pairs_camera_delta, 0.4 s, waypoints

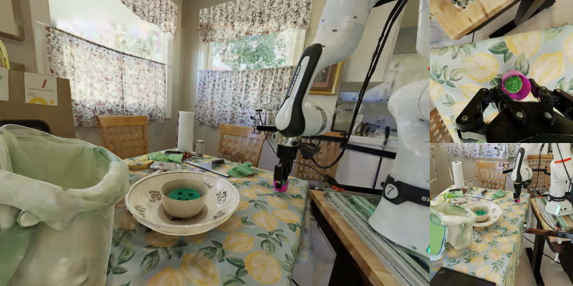R 272 168 706, -5 97 25, -65 15 -74, 59. Camera 326, 8 -98 -20

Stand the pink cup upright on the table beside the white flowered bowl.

position x=-28 y=-6 z=-83 rotation rx=-2.8 ry=+0.6 rz=+1.8 grip=-40
